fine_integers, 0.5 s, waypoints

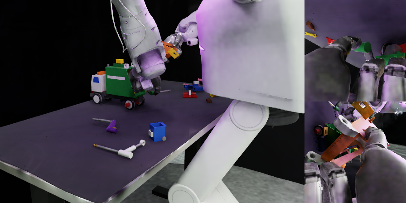R 459 -237 214, -43 82 -37, -74 -9 66, 82, tips -50 -49 202, -52 -147 200, -18 -75 99, 1 -78 91, 19 -87 80. L 379 14 79, -7 -45 -89, 99 -15 0, 13, tips -40 85 193, -39 107 194, -17 75 101, 3 76 93, 21 82 84. Camera -227 922 338, 54 -80 -26, -83 -56 0
45887,-23719,21374,-14596,20015,16546,8234,-5008,-4862,20247,-5168,-14691,20045,-1754,-7481,9922,107,-7846,9063,1927,-8684,8005,37924,1403,7864,21109,18138,-5090,1295,-3962,8502,19318,-3937,10659,19418,-1656,7471,10072,283,7555,9267,2060,8250,8414

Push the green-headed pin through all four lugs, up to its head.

45872,-23738,21355,-14608,20003,16542,4033,-5015,-4842,20245,-5162,-14679,20048,-1754,-7481,9921,110,-7842,9067,1927,-8684,8005,40753,6346,12477,20508,18922,-5477,0,-3974,8478,19332,-3930,10641,19409,-1656,7471,10072,283,7555,9267,2061,8250,8415
